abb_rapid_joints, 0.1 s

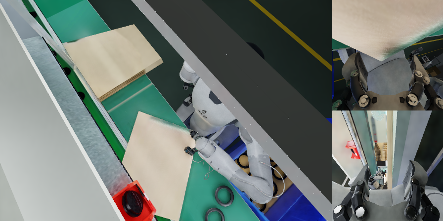R joints -162 -52 48 -114 -42 -40 -79, 67 -170 21, 100 -2 1, 1 1 -100, 71. L joints -7 -43 32 -135 -88 41 -6, 176 57 39, -21 -42 -88, 22 -90 38, 91. Camera 462 89 1239, -19 -24 -95, -78 63 0
T_ROB_R: MoveAbsJ [-161.5,-51.8,48.1,-113.7,-41.7,-39.9,-78.9], vmax, fine, tool0;
T_ROB_R: g_MoveTo 70.8;
T_ROB_L: MoveAbsJ [-7.5,-43.2,31.6,-134.7,-88.1,40.6,-5.8], vmax, fine, tool0;
T_ROB_L: g_MoveTo 91.4;

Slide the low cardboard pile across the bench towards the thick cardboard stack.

T_ROB_R: g_MoveTo 70.0;
T_ROB_L: MoveAbsJ [-8.1,-45.2,31.7,-134.2,-89.9,39.4,-4.4], vmax, fine, tool0;
T_ROB_L: g_MoveTo 89.7;
